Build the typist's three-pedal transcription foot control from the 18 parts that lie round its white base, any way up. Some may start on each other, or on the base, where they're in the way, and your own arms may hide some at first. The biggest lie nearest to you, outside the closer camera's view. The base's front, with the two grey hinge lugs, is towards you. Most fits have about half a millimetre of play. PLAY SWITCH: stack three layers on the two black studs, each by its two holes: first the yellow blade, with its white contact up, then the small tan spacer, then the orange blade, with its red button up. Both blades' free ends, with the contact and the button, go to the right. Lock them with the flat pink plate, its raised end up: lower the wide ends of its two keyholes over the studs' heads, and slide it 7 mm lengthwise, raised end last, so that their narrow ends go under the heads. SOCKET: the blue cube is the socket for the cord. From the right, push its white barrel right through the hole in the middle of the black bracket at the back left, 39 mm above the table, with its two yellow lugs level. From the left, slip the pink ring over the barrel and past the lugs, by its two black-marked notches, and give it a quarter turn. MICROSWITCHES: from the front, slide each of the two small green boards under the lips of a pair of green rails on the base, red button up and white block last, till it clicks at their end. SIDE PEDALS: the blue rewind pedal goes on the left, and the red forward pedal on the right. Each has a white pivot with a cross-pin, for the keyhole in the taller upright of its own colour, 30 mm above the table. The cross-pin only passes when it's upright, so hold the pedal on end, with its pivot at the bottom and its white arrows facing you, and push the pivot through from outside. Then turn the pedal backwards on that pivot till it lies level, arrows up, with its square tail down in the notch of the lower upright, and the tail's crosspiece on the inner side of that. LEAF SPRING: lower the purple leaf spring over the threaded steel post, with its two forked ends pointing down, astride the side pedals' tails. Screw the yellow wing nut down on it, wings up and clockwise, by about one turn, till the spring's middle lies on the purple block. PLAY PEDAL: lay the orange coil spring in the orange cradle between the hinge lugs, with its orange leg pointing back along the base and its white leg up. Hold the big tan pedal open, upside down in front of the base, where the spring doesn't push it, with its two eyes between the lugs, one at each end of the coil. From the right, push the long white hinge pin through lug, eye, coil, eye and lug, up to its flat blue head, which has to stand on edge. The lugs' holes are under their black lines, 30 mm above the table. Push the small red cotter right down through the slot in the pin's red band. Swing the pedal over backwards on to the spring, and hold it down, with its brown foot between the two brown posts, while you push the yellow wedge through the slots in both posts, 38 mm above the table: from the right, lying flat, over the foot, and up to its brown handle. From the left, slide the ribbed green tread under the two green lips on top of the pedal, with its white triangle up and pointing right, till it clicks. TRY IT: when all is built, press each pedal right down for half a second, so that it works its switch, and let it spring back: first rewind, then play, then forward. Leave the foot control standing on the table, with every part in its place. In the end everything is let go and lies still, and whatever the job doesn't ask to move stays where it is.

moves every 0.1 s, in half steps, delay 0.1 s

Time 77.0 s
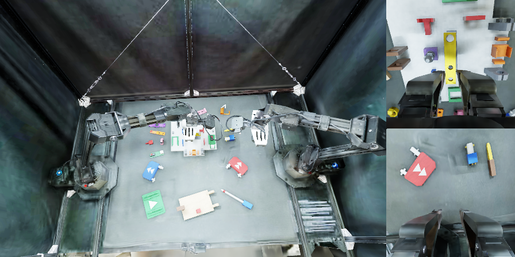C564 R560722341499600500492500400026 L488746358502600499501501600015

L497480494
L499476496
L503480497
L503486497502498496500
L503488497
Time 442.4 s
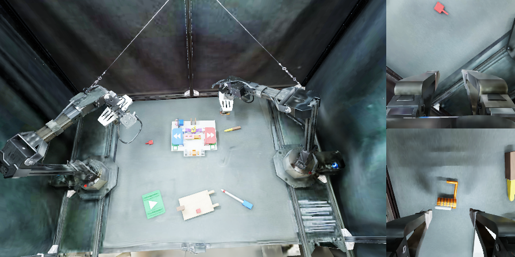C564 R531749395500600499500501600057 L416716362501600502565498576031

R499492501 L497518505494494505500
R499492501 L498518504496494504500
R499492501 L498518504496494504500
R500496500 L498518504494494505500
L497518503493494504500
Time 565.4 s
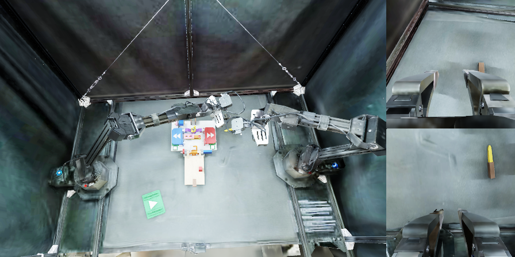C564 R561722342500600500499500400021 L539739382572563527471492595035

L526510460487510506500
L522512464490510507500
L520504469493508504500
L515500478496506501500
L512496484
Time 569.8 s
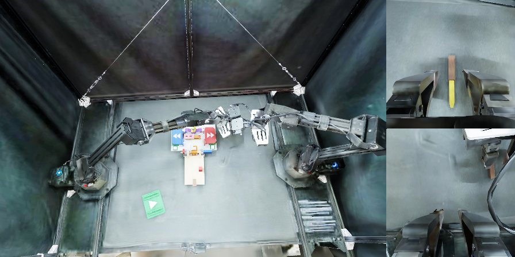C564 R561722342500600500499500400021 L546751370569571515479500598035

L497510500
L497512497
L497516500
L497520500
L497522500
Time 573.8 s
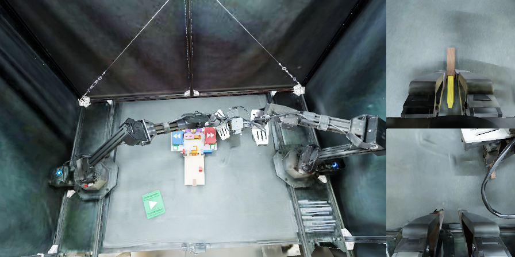C564 R561722342500600500499500400021 L545757370569571515478501598011

L503458500
L504448502
L507444502
L508442503
L507454502
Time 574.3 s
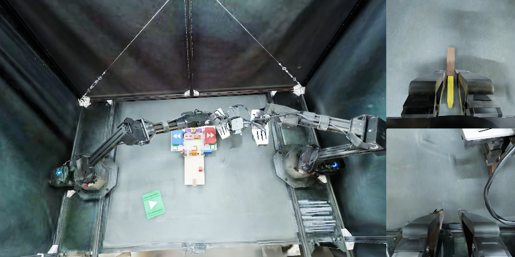C564 R561722342500600500499500400021 L545754370567573514478501598011

L507458502
L507464502
L507470502
L507470502
L507472505
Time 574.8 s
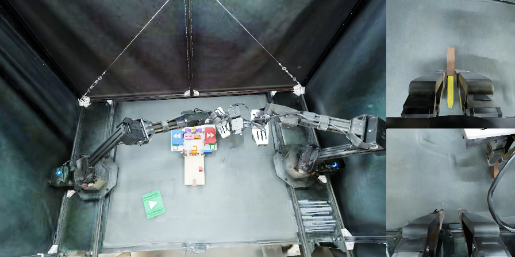C564 R561722342500600500499500400021 L545751370567573514478501598011

L507472502
L507472502
L505474503
L505472503
L505474503
L505472503
L505474503
L505474503
L505474503
L505474503
L505472503
L505478503
L503486503
L503492503
L501492501
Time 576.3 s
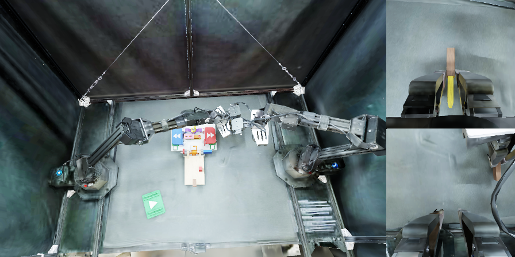C564 R561722342500600500499500400021 L545749370568572515478501598011

L503490503
L501494501
L501490501
L501492501
L501492501
L503492503
L501492501
R477490507505500512500 L480490502487496504490
R455482513509498522500 L459488502475492509490
R434472519514496533520 L440488502465490512490
R421462520516494542520 L429490510461486513490
R441468512511496530511 L445494514474488510490
R439472509511494530500 L446490505473490508490
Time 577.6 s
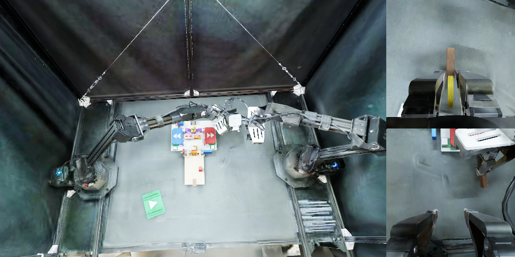C564 R551719345482598507499507400040 L537746368563577504473518595011

R430472509514494536500 L438486491465492509490
R419470508517492543500 L430478482458492510490
R417472507517492546500 L426472486456492510490
R425478500516492545500 L426466483454492509490
R429480499515492543500 L428464476454492509490
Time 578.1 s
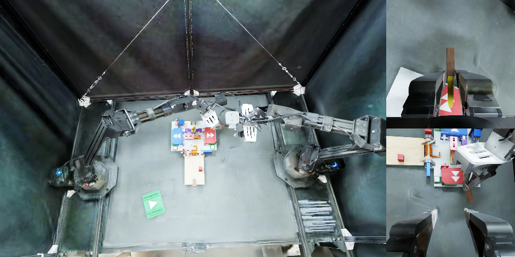C564 R536714348456588516499518402041 L524740364558580486466540585011

R455486495510494529500 L451478482470496505490
R458482495508494527500 L454476482471498504490
R455478495510494532500 L448468474463498504490
R462482494508496527500 L454474482470498503490
R465476491510496529500 L454468485470496503490
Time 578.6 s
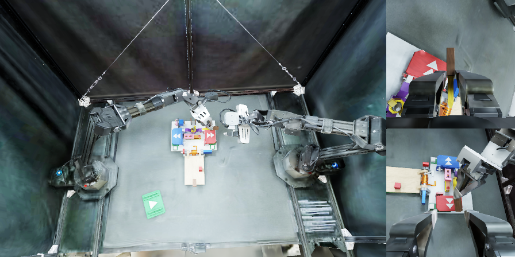C564 R525710349436574521497525403041 L514731358557576467463559571011

R462474491510494532500 L450460477464498502490
R467474490508496527500 L456464478469500501490
R469474490508496530500 L454462479469500498490
R470474487510496532500 L452456476466500498490
R472474490508496530500 L455458476469500498490
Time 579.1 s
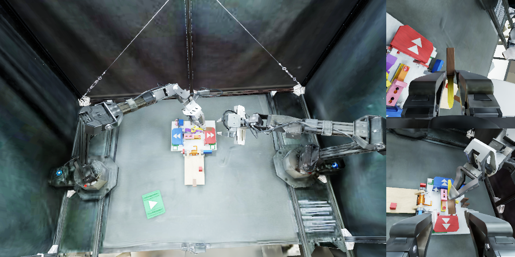C564 R519706348422557524494531405041 L505721352557567452462573557011

R475484484508496530500 L452458476465500497490
R478494482508494533500 L448456474462502496490
R483500481507496526500 L459468481469502495490
R487526485502496514500 L474496491479500497490
R488544489501496507500 L485520498487500498490
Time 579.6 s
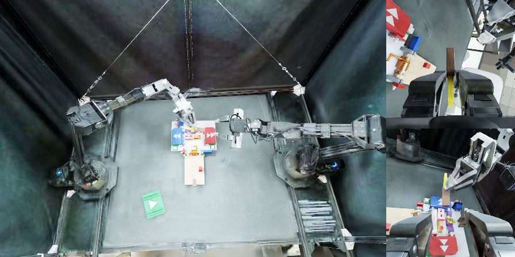C564 R514704346411538525489535407041 L497711347559553439465585540011

R488550489 L489530499492502500490
R491542490 L491528502493500501490
R485530492 L494528503493500501490
R480518496 L494532505493500501490
R482512498 L495530507
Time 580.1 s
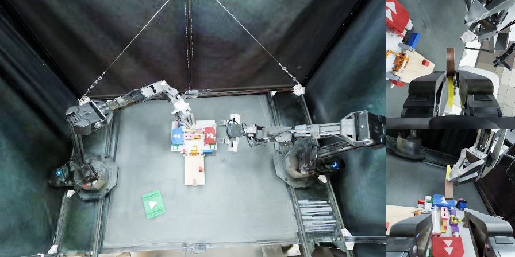C564 R512713346410536525489535407041 L495712346559551437467586538011

R479504497 L495532507494498503490
R479496497 L495532507494498503490
R479494497 L497530505494500503490
R479494497 L497526505494500503490
R479496497 L497526505494500503490
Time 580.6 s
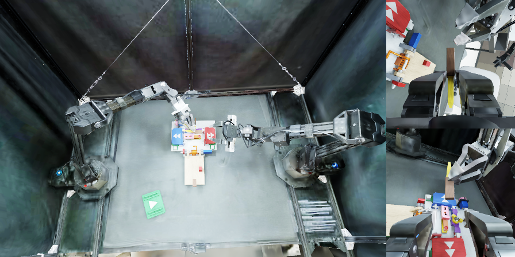C564 R509715347411537525489535407041 L495713346559551437467586538011

R483492496 L497526505494500503490
R488490495 L497526505494500503490
R492490494 L497526505494500503490
R492490494 L497526505494500503490
R492490494 L497526505494500503490
R492490494 L497526505493500504490
R492490494 L497526505493500504490
R492490494 L497526505493500504490
R492490494 L497526505494500503490
R492490494 L497526505494500503490
R492490494 L497524505494500503490
R492490494 L497524505494500503490
R492490494 L498524507494498503490
R492490494 L497524505494500503490
R492490494 L497524505494500503490
R492490494 L497524505494500503490
R492490494 L497524505494500503490
R492490494 L497524505494500503490
R492490494 L497524505494500503490
R492490494 L497524505494500503490
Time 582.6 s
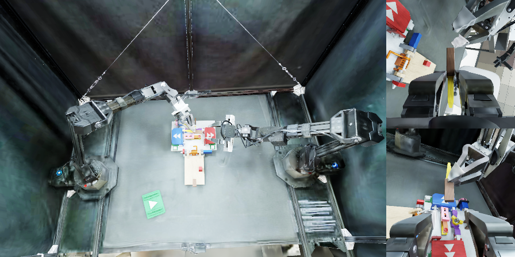C564 R508716347411537525489535407041 L495714346559550437467586538011

R493492495 L497520503494498503490
R495494497 L497518503
R495494497 L497518503
R495492497 L497514503
R495492497 L497516503
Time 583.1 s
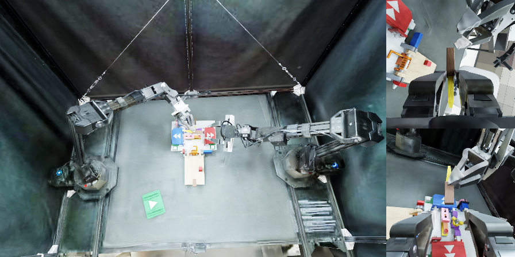C564 R507716347410537524489535407041 L495715346559550437467587537011

R492490494 L498516504
R488486489 L497516503
R485484486501498504500 L497514503
R488486489 L497516503
R488488495 L497514503
R489488499501500501500 L497516503
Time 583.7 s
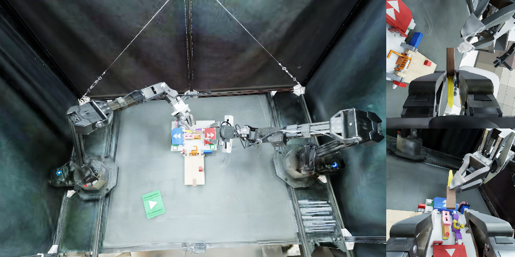C564 R506714345410536524489535407041 L495715346559550437466587537011

R492490500 L498512504
R495492497 L500510503
R496496498 L500504503
R499498501503500500500
hold
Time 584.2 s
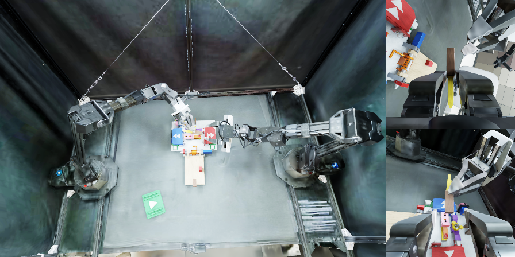C564 R505714346410536525489536407041 L495716346559550436466587536011

hold
hold
R499496499
R499496499
R499496499
R499496499
R499496499
R499496499
R499496499
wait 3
R499504501497500500500
R496508501
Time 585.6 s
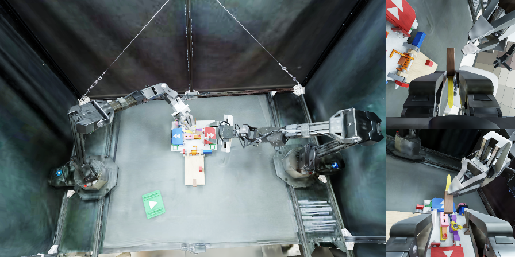C564 R505713346410536525489537408041 L495717347559549436466587536011

R496514504497498500500
R495518510
R494516511
R491512514
R487508512
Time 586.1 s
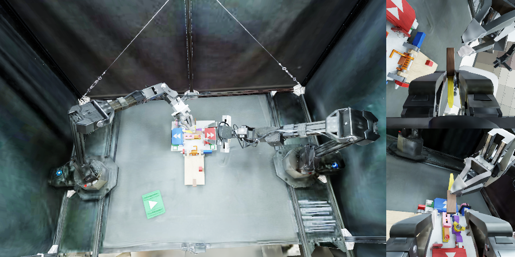C564 R504716346410536523491536407041 L495717346559549436466587536011

R485508510
R487508512
R485508513
R488508511
R489506512
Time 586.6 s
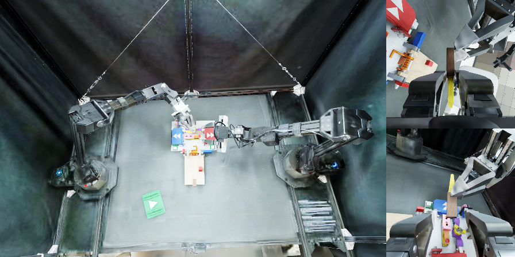C564 R500717347410536523491536407041 L495717347559549436466587536011

R494504511
R497502511
R498502510
R500504508
R500502508
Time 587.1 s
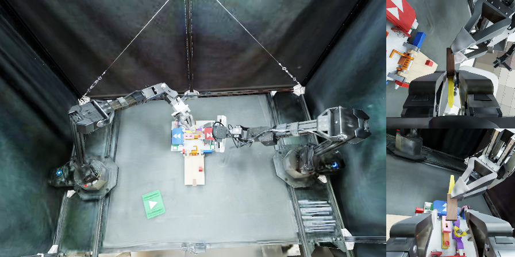C564 R499717347409536523491536407041 L495717347559549436466587536011

R501502507
R501502507
R501502507
R502502509
R502500509
R501502507
R501502507
R500502506
R501502504
R500502506
R500502506
R501500504
R501504504
R501504504
R501504504
R503502506
R501502504
R501504504
R501504504
R501502504
R501502504
R501502504
R501500504499502501460
R500500500499500501460
R501502499499500501474
R500500500499500501485
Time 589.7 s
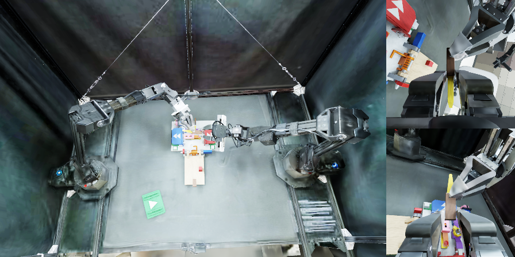C564 R499718348410536524490536407016 L494717347559549436466587535011

R500502500500500500485
R501500499500500500485
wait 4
L500500497500502500514
L500500500500502500512
L500500497500502500508
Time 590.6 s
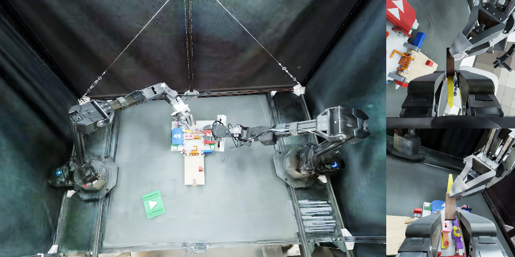C564 R499718348410536524490535407016 L494717347559549436466587536017

hold
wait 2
L485486513
L471474531
L451468541
L435464547
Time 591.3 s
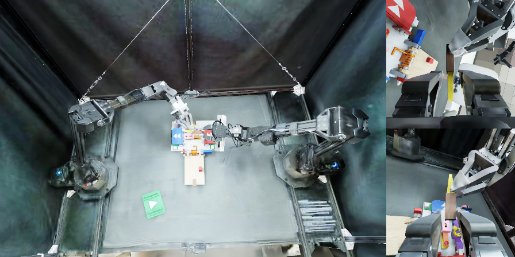C564 R499718348410536524489535407016 L492715348557549435466587536021

L428460543
L419472521503500503500
L413482502501500507500
L415488492501502510500
R507512520502506493490 L446494476503504521500
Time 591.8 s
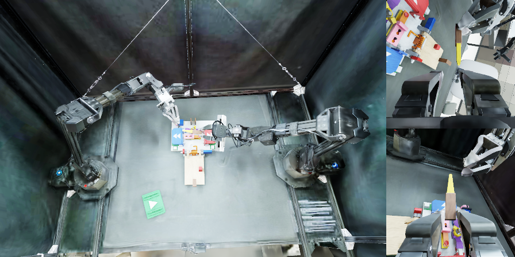C564 R499718348410536524489535407016 L476711354556551435463586536021

R516524542501512486490 L475502460502506533500
R528536558500516479490 L499508450504506537500
R532542566497518476490 L511508450505506533500
R528542561497516476490 L515502460506504527500
R529544557494514476490 L513506467508502527500
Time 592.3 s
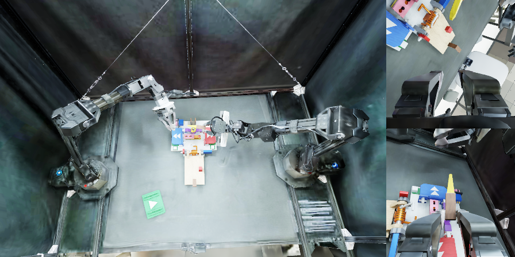C564 R505724358417546532486538409016 L472713347540563434445574538021

R535548554492514473490 L513508467510502529500
R534546550490512474490 L512512465507502529500
R538548546484510474490 L513516464508500530500
R543550542482508473490 L513522464510498532500
R540546536483506475490 L512518468510498526500
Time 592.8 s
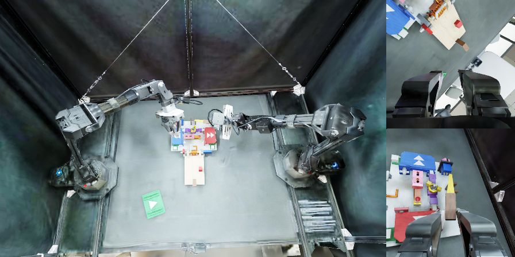C564 R514734369432564535486536408016 L475715340525574438430558542021

R539542529479502479490 L513520464514496531500
R523528517479500489490 L510514478510496520500
R527532516469502490490 L513518470513496523500
R523524514462496496490 L515522465520492531500
R523518514459490502490 L518524457524490535500
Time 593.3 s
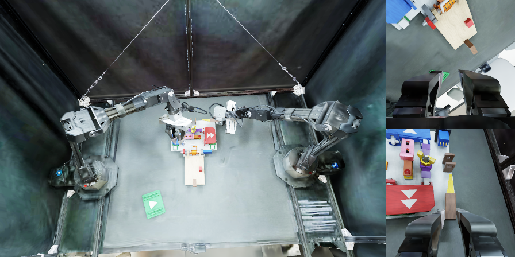C564 R523741374442578525491524403016 L478718333511583446419539544021

R506498516462488518490 L520524450529490533500
R494486514466486528490 L521522452532488530500
R484504512476490527490 L522518453534484526500
R480530510482494522490 L524516455536484522500
R467534505489498512490 L524514455537482518500
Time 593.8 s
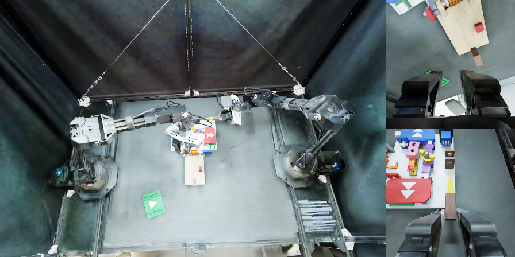C564 R525744379432574503500504400016 L483723322495593465409510540021

R459526502493500507490 L525512453540482515500
R458512498 L528508453541480509500
R461506492 L530504449542480505500
R472502493 L528504448543478500500
R482500495 L527504446543478497500
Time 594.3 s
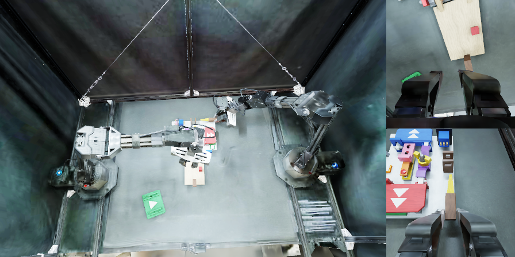C564 R520748380430571501500501400016 L489725310489599492404492525021

R488500495 L526500445540478491500
R489498494 L521500449536480489500
R490498495 L516500467527486492500
R493498495 L511502474523488493500
R492498497 L510504481520486493500
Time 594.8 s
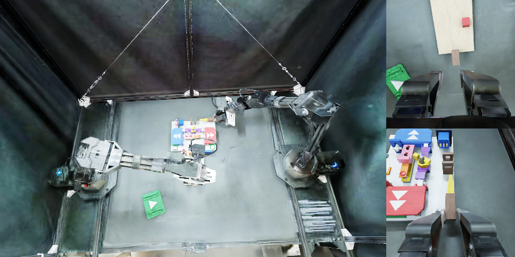C564 R519748380430571501500501400016 L493725297494599515401492510021

R492498497 L507504481519488491500
R493498495 L505502479517492492500
R493498495 L504502486513494494500
R493498495 L505500490512492495500
R493498495 L505500493512492495500
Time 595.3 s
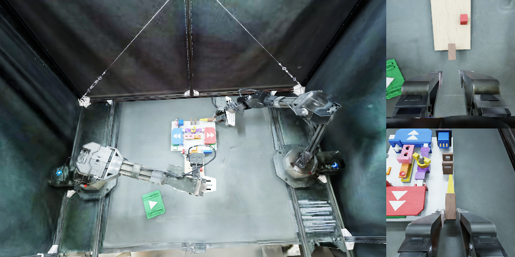C564 R519748380430571501500501400016 L494726292497597525400496503021

R493498495 L505500490512494495500
R493498495 L503500489512494492500
R496500496 L502500493509496495500
L501500499506498497500
L501500507
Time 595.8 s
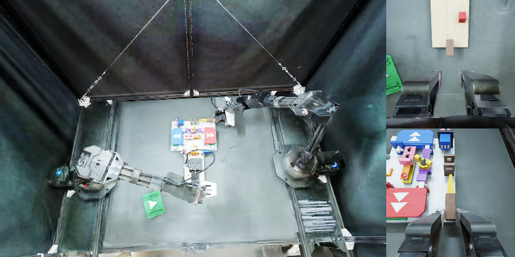C564 R518748379430571500501500400016 L495726289499596529400499500021

L502498509504496499500
L501500507
L501498507
L501498507
L501498507
L501498507
L501498507
L501498507
L501498507
L501498507
L501498507
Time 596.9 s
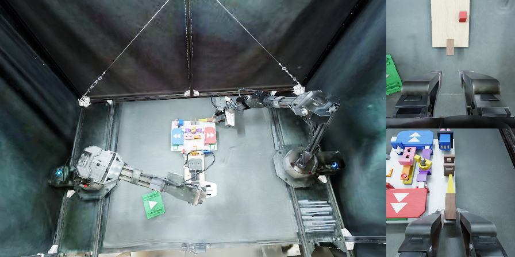C564 R518748379429571500501500400016 L495727289499595530400499499021

L503498506
L501498504
L501498504
L500500506
L500500506
L501498504
L501498504
L501498504
L501498504
L500500506
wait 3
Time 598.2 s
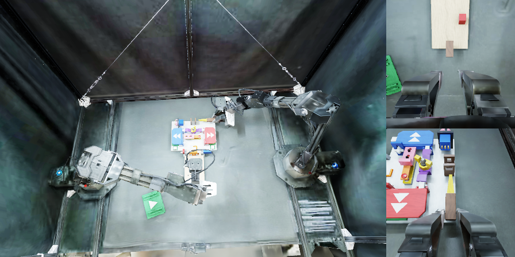C564 R518748379429571500501500400016 L495726290499595531400500498021

L501514513
L502530520503500497500
L499538525501500499518
L496538528500498500518
L496530528500498500510
L497518521
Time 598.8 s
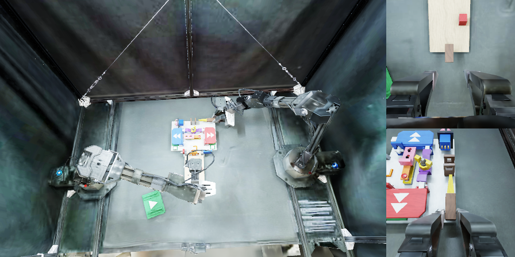C564 R518748379429571500501500400016 L495733292500595532400500500038

L498514515
L499512514
L499512514
L498512515
L498512513
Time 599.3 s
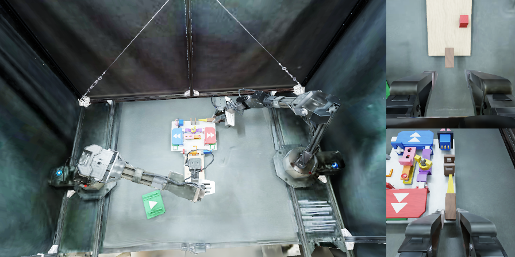C564 R518748379429571500501500400016 L495737294500595531400501500039

L496514514
L498510513
L498508513
L499504511
L498504510
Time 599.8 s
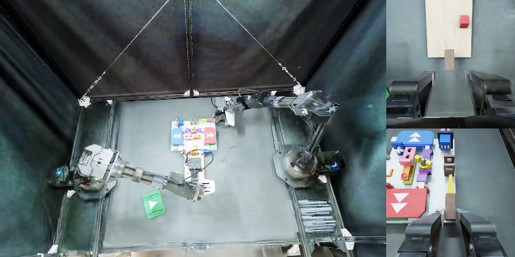C564 R518748379429571500501500400016 L495739295501595531400501500039

L498504510
L497504511
L497504511
L498502510
L498502510
L498502510
L498502510
L498504510
L497502508
L497502505
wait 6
L500506503
L500510506
L501514507
